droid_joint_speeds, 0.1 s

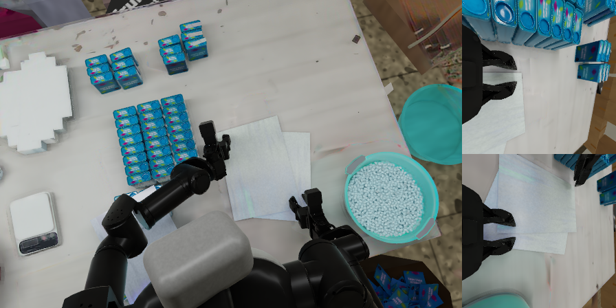R joints 52 -22 -8 -121 -28 30 -7, 189 -336 23, 55 -2 -84, -4 -100 0, 30. L joints -43 3 -82 -60 91 6 48, 482 -104 32, 56 -16 -81, -6 -99 16, 31. Camera 141 -68 1335, 20 -5 -98, -25 -97 0

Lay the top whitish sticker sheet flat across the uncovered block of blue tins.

[-0.02, 0.01, 0.02, 0.03, 0.01, -0.01, 0.00, 0.68, 0.00, 0.00, 0.00, 0.00, 0.00, 0.00, 0.00, 0.66]
